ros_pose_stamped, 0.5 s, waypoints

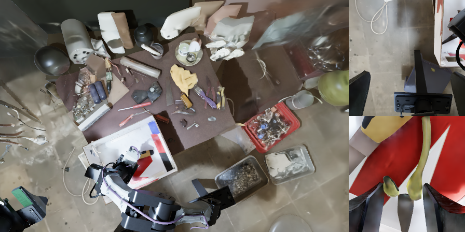R 260 83 21, 15 -21 -97, -81 -59 0, 41. L 275 271 405, 48 3 -87, 2 -100 -2, 87. Camera 267 -167 990, 16 -6 -99, -37 -93 0
right_pose: {position: {x: 0.2598, y: 0.0833, z: 0.0213}, orientation: {x: 0.885, y: -0.448, z: 0.116, w: 0.059}}
right_gripper: {position: 0.0408}
left_pose: {position: {x: 0.2753, y: 0.2705, z: 0.4051}, orientation: {x: -0.968, y: -0.009, z: -0.250, w: 0.011}}
left_gripper: {position: 0.0870}

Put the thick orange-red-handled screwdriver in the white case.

right_pose: {position: {x: 0.2611, y: 0.0839, z: 0.0274}, orientation: {x: 0.885, y: -0.448, z: 0.116, w: 0.055}}
right_gripper: {position: 0.0530}
left_pose: {position: {x: 0.2752, y: 0.2705, z: 0.4051}, orientation: {x: -0.968, y: -0.009, z: -0.250, w: 0.011}}
